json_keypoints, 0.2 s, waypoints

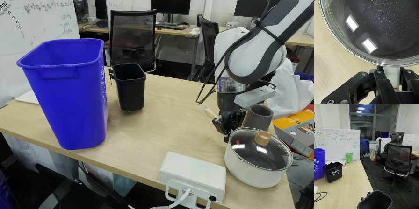R 453 9 44, -28 5 -96, 17 99 0, 23. Camera 259 506 465, 64 -55 -53, -64 -77 2
{"arm": {"points": [486.5, 3.0, 159.4, 449.6, -11.7, 44.1, 457.0, 30.4, 44.3]}}

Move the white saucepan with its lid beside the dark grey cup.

{"arm": {"points": [485.9, 3.8, 161.2, 446.0, -25.2, 46.4, 458.1, 44.0, 46.1]}}
